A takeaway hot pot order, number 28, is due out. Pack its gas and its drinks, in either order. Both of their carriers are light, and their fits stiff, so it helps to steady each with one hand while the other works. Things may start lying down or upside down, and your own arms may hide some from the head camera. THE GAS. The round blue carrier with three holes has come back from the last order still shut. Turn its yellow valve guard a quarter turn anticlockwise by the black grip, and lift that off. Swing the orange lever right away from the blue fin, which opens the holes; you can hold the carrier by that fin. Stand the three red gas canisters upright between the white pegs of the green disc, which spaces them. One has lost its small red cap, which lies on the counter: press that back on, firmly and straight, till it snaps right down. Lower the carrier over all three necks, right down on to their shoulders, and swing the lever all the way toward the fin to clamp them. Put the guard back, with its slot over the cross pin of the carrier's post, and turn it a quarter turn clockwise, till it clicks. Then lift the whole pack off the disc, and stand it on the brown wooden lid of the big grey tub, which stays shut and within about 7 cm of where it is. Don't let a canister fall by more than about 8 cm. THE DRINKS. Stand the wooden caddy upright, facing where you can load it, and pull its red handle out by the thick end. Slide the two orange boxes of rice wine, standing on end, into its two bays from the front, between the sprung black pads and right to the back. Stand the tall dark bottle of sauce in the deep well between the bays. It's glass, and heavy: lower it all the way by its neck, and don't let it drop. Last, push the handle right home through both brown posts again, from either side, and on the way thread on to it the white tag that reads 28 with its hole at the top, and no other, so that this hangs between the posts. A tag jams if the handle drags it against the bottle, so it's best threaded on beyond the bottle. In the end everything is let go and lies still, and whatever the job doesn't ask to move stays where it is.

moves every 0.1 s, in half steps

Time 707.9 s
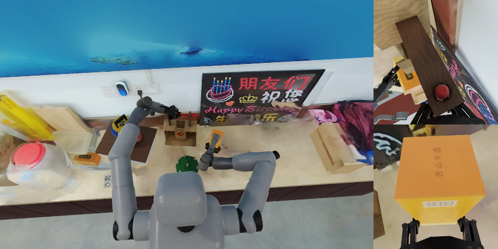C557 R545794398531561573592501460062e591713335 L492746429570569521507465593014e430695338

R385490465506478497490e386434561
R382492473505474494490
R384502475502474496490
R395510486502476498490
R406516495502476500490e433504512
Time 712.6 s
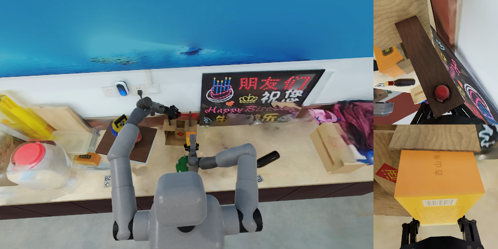C557 R508800407497557582600500503062e571712343 L492746429570568521507464593013e429694338

R496500516500510500490 L496510496
R496500518500510500490 L498510496
R494500518500510502490 L498510496
R494500520500512502490 L498510496
R496500522500508500490 L498510496
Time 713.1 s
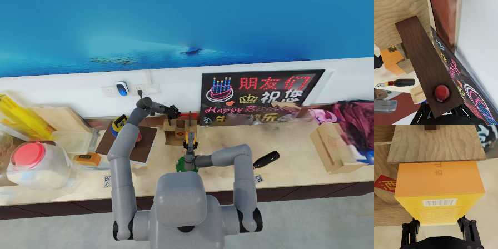C557 R507800411504557582600500495062e567714343 L492746429570568521506464593013e429694338

R498500524 L499510494
R499500526 L499510494
R499500526 L499510494e508496501
R499500526500498502490 L499510494e508496501
R499500526 L499510494497502506490
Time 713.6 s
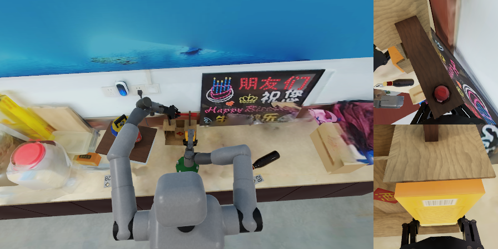C557 R507800416504557582600500495062e566714343 L491746429570568522505464593014e429694338

R502498524 L501510492498504504490
R502498522502500500490 L503510490
R501498514 L503510490
R503498510 L503510490
R503498506 L505510488
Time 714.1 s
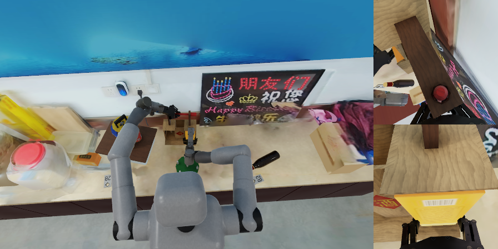C557 R507800419503557582600501496062e566714343 L491746430570568522506464593013e430694338

R503498506 L505510488
R503498506 L505510488
R503498506 L505510488
R503498506 L505510488
R503498506 L505510488
R503498506 L505510488
R503498506 L505510488
R503498506 L505510488
R503498506 L505510488
R503498506 L505510488
R502498504500500500514 L503506492498502502490
R500498500500500500511 L500502498500500500490
R500498500500500500509
L500502496
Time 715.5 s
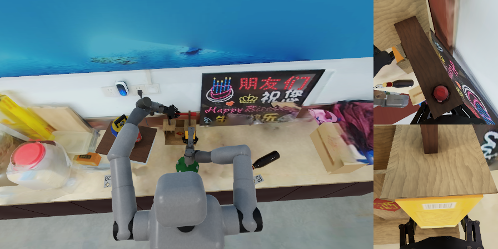C557 R507800420503557582600501496072e566714343 L491746430570568523505464593013e430694338

R498504496 L500502496
R498506496 L500502496
R499498486 L500502496
R498490476 L500502496
R498480460 L500502496
R499476452 L500502496
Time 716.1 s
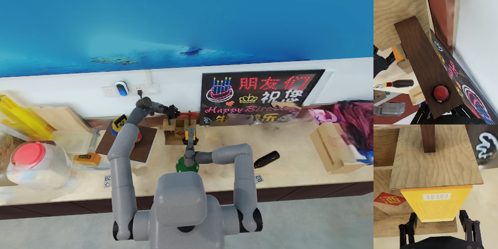C557 R507796415503556582600501496072e569711343 L491746430570568523505464593013e430694338

R516478457498492502500 L500502496
R533482467500488502500 L500502496
R569480471500482502500 L500502496
R584478466500474502500
R608474464502472498500
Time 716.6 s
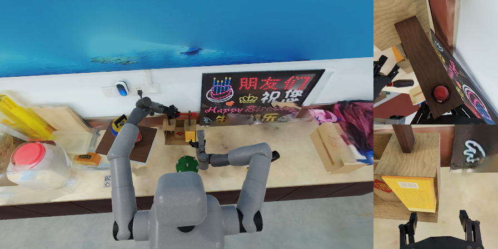C557 R520788408487554583599503513072e589702337 L491746430570568522505464593013e430694338

R612472461504470496500e652478404
R618472459505470492500e650492378
R621476457503472490500
R613476459506472484500
R610476462506472480500e582502355
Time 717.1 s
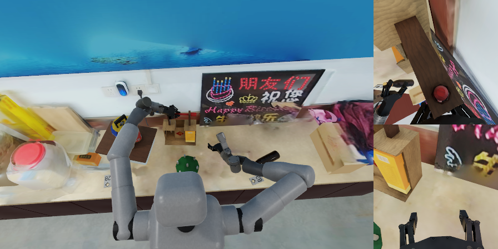C557 R548780398467551579589490544072e619697308 L491746430570568522505464593013e430694338

R606480464504472476500e567518352
R610480466506476475500
R599484469505474470500
R595486473503476466500
R595488475502476462500
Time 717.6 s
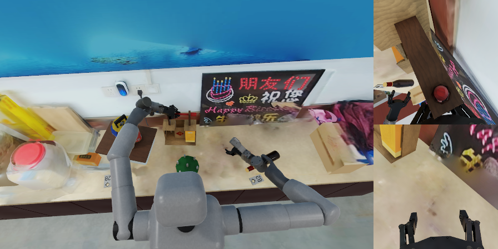C557 R572776389462559571567464565072e629700278 L491746430570568522505464593013e430694338

R593490475500474460500
R595496475498472456500
R595502475495472451500
R593508477489472451500e501488492
R586514478485470452500e501484508
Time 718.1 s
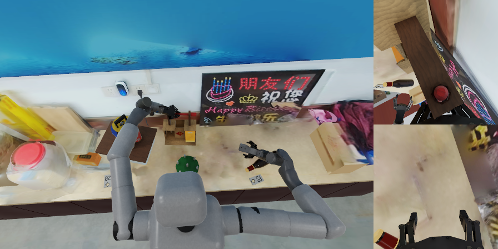C557 R596777382474577558525447581072e629701269 L491746430570568522505464593013e430694338

R585532474477468452500
R583534476474470453500
R580538482470468457500
R578544483466466461500
R576548487463468466500
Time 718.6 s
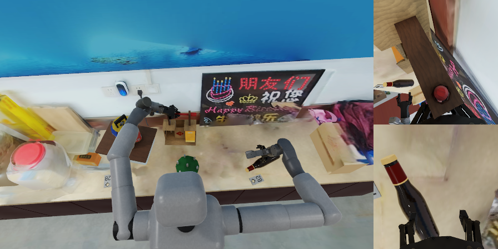C557 R618786377496595530479470593072e629699281 L491746430570568522505464593013e430694338

R574552487461468472500
R561550488466474479500
R551544489471480485500
R533532489479486490500
R523522494485492492500
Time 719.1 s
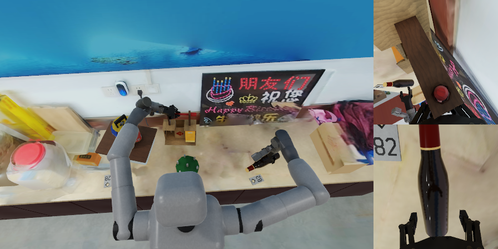C557 R632795375508600506457498590072e625699297 L491746430570568522505464593013e430694338

R507514495492496497500
R500508496e500510502
R497506494
R495506493
R496506496
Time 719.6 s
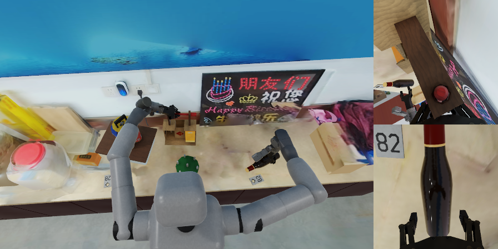C557 R633796375508600504456500590072e625700298 L491746430570568522505464593013e430694338

R496504498
R496504498
R494504497
R494504497
R494504497
R496504498
R496504498
R496502498
R496502498
R496502498
R494514499
R494524499
R498534498
R502542496498500502500
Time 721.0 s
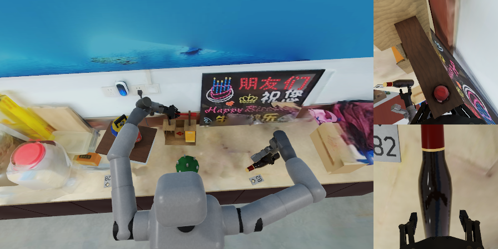C557 R632801375508600505456499590072e624701300 L491746430570568522505464593013e430694338

R504544496
R505544494
R503534494
R501526494
R500514498
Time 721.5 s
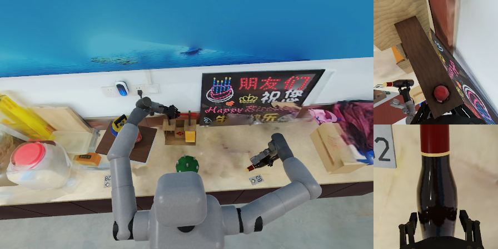C557 R633808375507600504456500590072e623703303 L491746430570568522505464593013e430694338

R500508496
R500504498
R500504498
R500504498
R500504498
R498504498
R498504496
R498502496
R498502498
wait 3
R500502498500500500460
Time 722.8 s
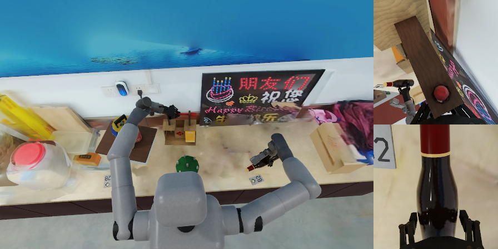C557 R633809375507600504456500590072e622703304 L491746430570568522505464593013e430694338

R500502498500500500460
R500502498500500500460
R500502498500500500460
R500502498500500500460
R500502498500500500460
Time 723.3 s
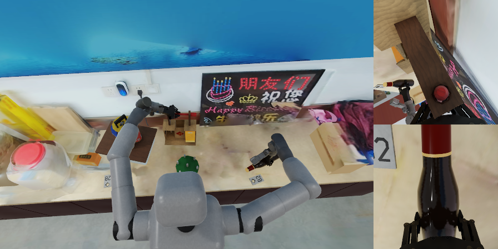C557 R633809375507600504456500590057e622703303 L491746430570568522505464593013e430694338

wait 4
R500488498
R500476498
R498456504500500502490
R491442511502502504490
R466446517502506516490
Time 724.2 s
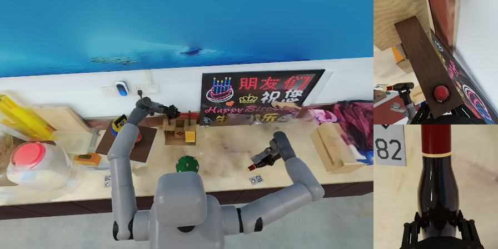C557 R631802373504600501457501590057e624702301 L491746430570568522505464593013e430694338

R444456515503510526490
R422456513502514538490
R408454511500518546490
R400454514499520550490
R400458512499520550490
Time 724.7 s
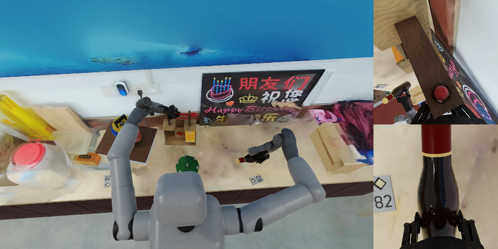C557 R611793374471596501471490595057e624701300 L491746430570568522505464593013e430694338

R399464508499520550490
R401468508499520552490
R397472508499520552490
R397472510499520552490
R393474508497520554490
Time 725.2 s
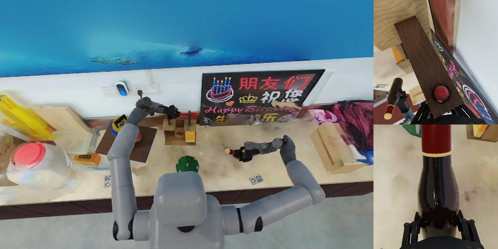C557 R582785376428568510499485599057e624704299 L491746430570568522505464593013e430694338

R393478508497520554490
R389482507499518554490
R389484507499518554490
R393488508497518550490e489548509
R399490508497516548490e485556511
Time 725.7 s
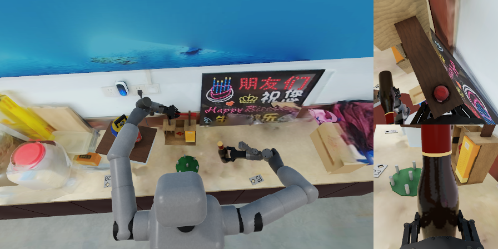C557 R557782378409534522521492597057e623711301 L491746430570568522505464593013e430694338

R415488510500514542490
R429492509499512534490
R451490507500508524490
R465486507502506516490
R483486508503504510490
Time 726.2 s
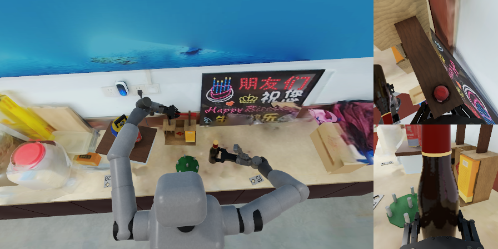C557 R542783379406511531531500595057e619720304 L491746430570568522505464593013e430694338

R491484507503500506490
R497484508
R499484510
R497484510
R497484510
R497484510
R497484510
R499484510
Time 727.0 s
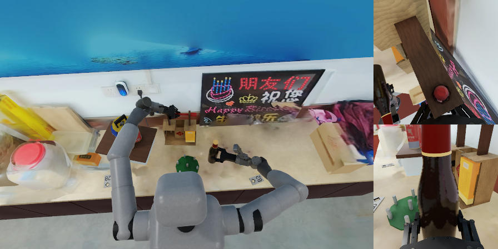C557 R541782379405509531531501595057e619721304 L491746430570568522505464593013e430694338

R499488508
R500492504
R498492504
R498492504
R498492504
R498492504
R498492504
R500494502
hold
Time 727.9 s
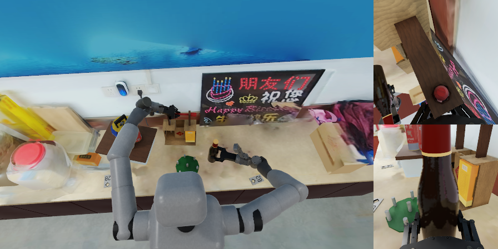C557 R541781380405508531531500595057e619721304 L491746430570568522505464593013e430694338

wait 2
R500510500
R500522500
R500536498
R500538496
R500534496
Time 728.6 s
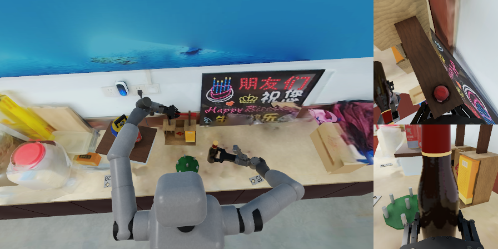C557 R541785380405507531531499595057e617724306 L491746430570568522505464593013e430694338

R500528496
R500518496
R500510496
R502506496
R502506496
R502508496
R502508496
R502508496
R500506496
R500506496
R500504498
R500504498
R500504498
R500504498
R500504498
R500504498
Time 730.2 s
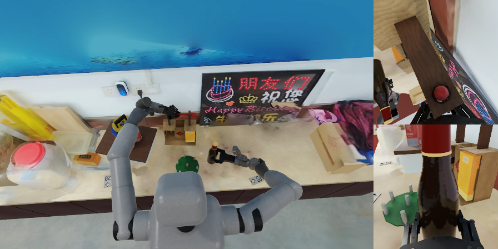C557 R541788380405508531531500595057e616726306 L491746430570568522505464593013e430694338

hold
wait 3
R500502500498500500517 L500502498500500500540
R500500500498500500517 L500500498500500500540
R500500500500500500514 L502496500500500498540
R500504496 L506490503502500498532
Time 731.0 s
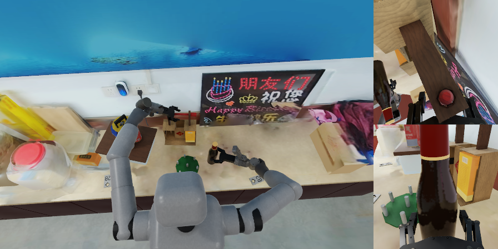C557 R541788380405507532532500595072e616726306 L490748429569569522506465593058e429694338

R502506496 L506490503502500498519
R500506496 L506488503502500498509
R513504491 L496478502
R523504488 L486470499
R542504484 L474456497502498496500
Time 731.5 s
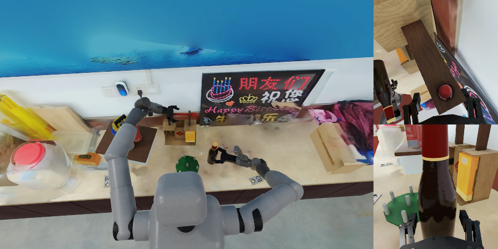C557 R543787380405507531532500595072e616725306 L489747428569569522506464593071e427692337

R554506479 L470448495501498494500
R556498485 L488428503502490478500
R549488491500502496500 L507414511505484464500
R541464508505504492500 L507396511502476454500
R534442521507504493500 L503382512499472446500
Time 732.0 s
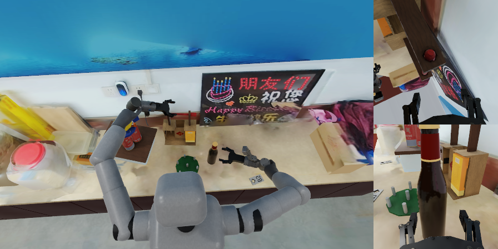C557 R555781379406509533533497594072e620720301 L485728430580549533483466592071e413689331

R524422546511502487500 L489380509497470443500
R516416560512502481500 L482388504493468443500
R494412578514502475500e508472497 L468398499489468443500
R476422584513500471500e499482510 L462406496485470444500
R453428588513498471500 L452422493481470446500
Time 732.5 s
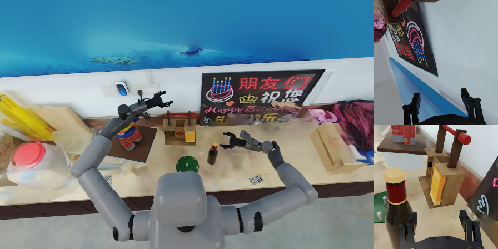C557 R554762396410525536532481593072e622712302 L477704432582512556445495583071e396691319

R439438587511496467500 L451430489479472446500e443536448
R428442581511494467500 L445444483477474446500e447540447
R422444579513492467500 L444448480475474443500
R419450573515492465500 L440460476473476445500
R417450568515494465500 L440466472473480445500
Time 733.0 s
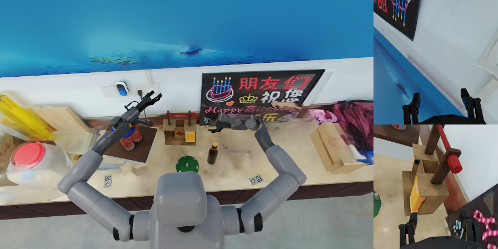C557 R535750416419547535518463591072e614708317 L462692428566490574436544563071e383699306

R422454555513494467500 L438474472473482445500
R429460545513494471500e448486555 L439480470475482445500
R445468533512494477500e458492542 L433484469475482445500e473530443
R452470523510496483500 L429486467475482443500e476528441
R474484516505500486500 L419488468478480442500
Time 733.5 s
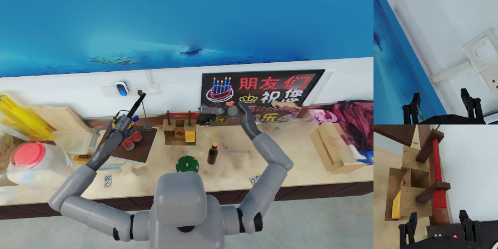C557 R519740425429559537505451587072e603703329 L443689421545481587462584538071e376705291

R483490510503500490500 L417494468477480444500
R497504506 L404496471479476444500
R504506502 L396496472483474446500
R508510503 L388502477487470448500
R508508503 L381506480487468448500
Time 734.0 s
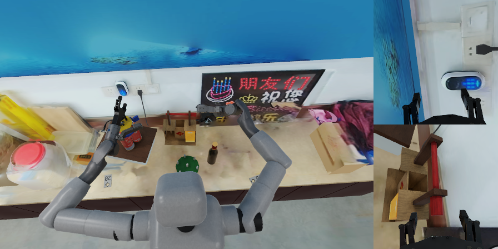C557 R517739426430561538503450586072e601702330 L416691414512482598503598518071e373705279

R508508503 L383512487487466452500
R508510501 L380514490488462455500
R508510501 L384524499490462453500
R508510501 L385532503490462453500
R508510501 L391546510489462451500e505526527
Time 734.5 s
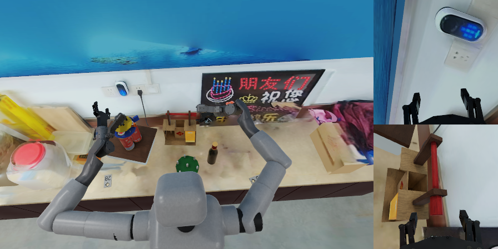C557 R517738426430561538503450586072e601702330 L388698413476495597537592514071e373704276

R508510501 L400554512491464449500e507534535
R504506500 L408572511493466445500
R502504500 L411580507493466445500
L415584504497466443500
L420588500499466444500
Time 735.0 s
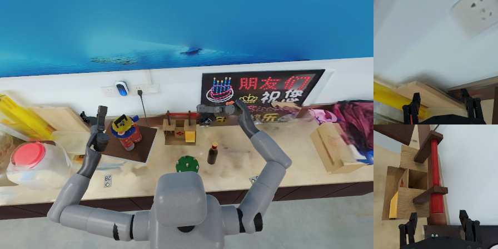C557 R518739426431561538503450587072e601702330 L363718414450520584570566526071e375712284

L422594494501466444500
L425592491505466446500
L423594485507462448500e516548518
L426596479507460448500e518552520
L431602469509456451500
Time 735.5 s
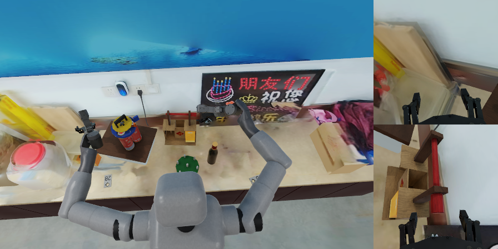C557 R518740426431561538503450587072e601702330 L344743411440544567580527554071e378721289

L429596461510452457500
L438596454508450459500
L445596446506448462500
L462596440501446464500
L476598433497446466500e533542529
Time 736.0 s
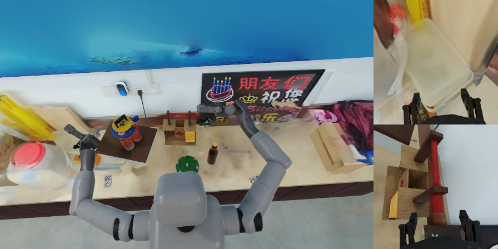C557 R518740426431562538503450587072e601702330 L328768397433563539550500587071e382729293

L498588441495452469500e533540529
L515584447495458471500
L524566462494470477500
L525550472494478481500
L522532484497484486500
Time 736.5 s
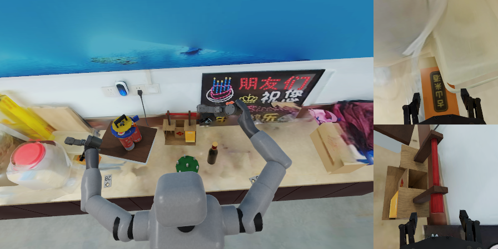C557 R518740426431562538503450587072e601702330 L330788382439579510516501599071e389736299

L515518493501490490500
L508506501503496494500
L506502505
L505502507
L505500507
L505500507
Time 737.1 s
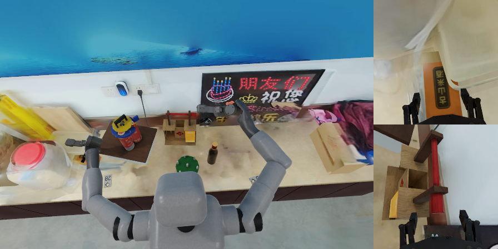C557 R518740426431562538503450587072e601702330 L331790381440580507513501599071e390737300

L505498507
L505498507
L505498507
L505498507
L505498507
L503500506
L502500504
hold
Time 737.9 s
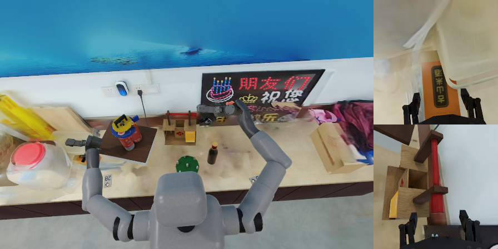C557 R518740426431562538503450587072e601702330 L332790381441580508513500599071e390736300

hold
hold
R500500500500500500474 L506502501499500494500
R500500500500500500474 L512504501499500490500
R500500500500500500484 L514504497497500488500
L519506494497500486500
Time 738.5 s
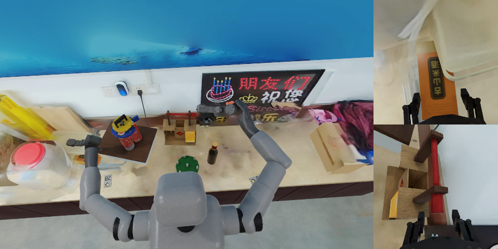C557 R518740426431562538503450587047e601702330 L336792382449586508514499599071e388733301

L509502493497500490500
L504500496497500494500
L502500498
L496498498
L496500496
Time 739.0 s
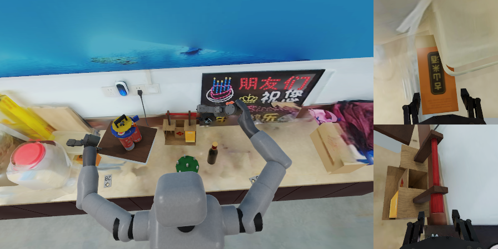C557 R518740426431562538503450587047e601702330 L337792381453588507514500599071e387730301

L496500498
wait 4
R491510505 L494508499
R483518508500502500500 L490520499
R475526512 L488526501
R470528515 L488528501
R475524514 L490524501
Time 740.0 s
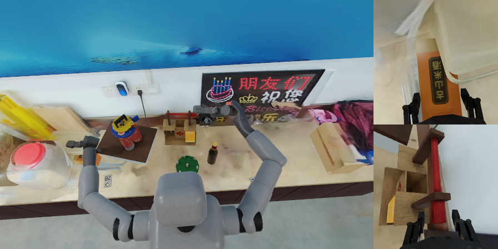C557 R513745429431562538504450587047e598703333 L334797382453588507514500599071e388731302

R481518510 L492522501
R491508507 L496512502
R496502502 L500504500e498492502
Le496492500
L496498498
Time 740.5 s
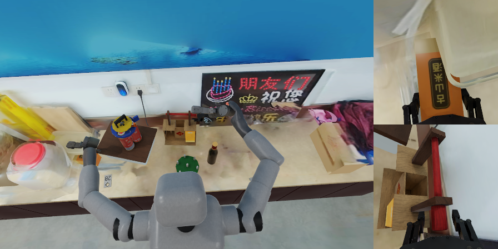C557 R511746430431562538504450587047e596704334 L334799382453588506514500599071e388730303

hold
hold
R500500500502500500460 L500500500500498500460
R500500500502500500460 L500500500500498500460
R500500498500500500466 L500500500500500500460
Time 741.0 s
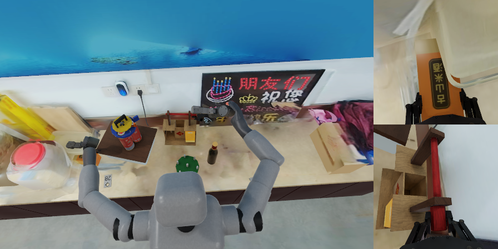C557 R511746430431561539504450586025e596704334 L333799382453588506513500599062e388730303

R500500498498500500476 L500500500500500500460
R500500498498500500476 L500500500500500500460
R500500498500500500476 L500500500500500500460
hold
hold
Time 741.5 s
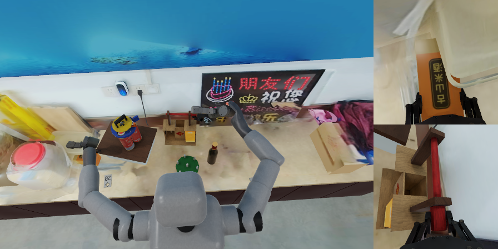C557 R511746430431561539504450586025e596704334 L333799382453588506513500599062e388730303

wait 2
L501500490
L500498480
L497498466
L494498459
L492498455
